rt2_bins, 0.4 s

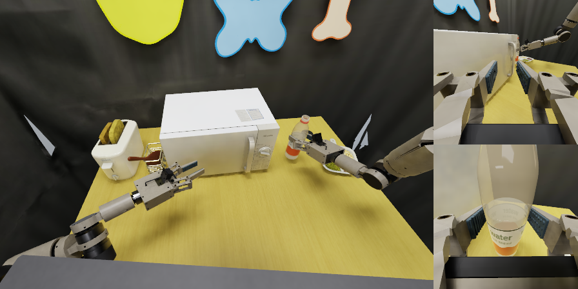R 661 -287 146, 88 36 -31, 38 -93 0, 56. L 436 98 200, 64 -76 -11, -77 -64 0, 31. Base. Head 3 45. Camera 75 7 673, 70 5 -71, 6 -100 -2

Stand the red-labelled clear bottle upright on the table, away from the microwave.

0 128 128 142 128 128 128 201 128 128 128 128 128 128 147 128 128 128 128 128
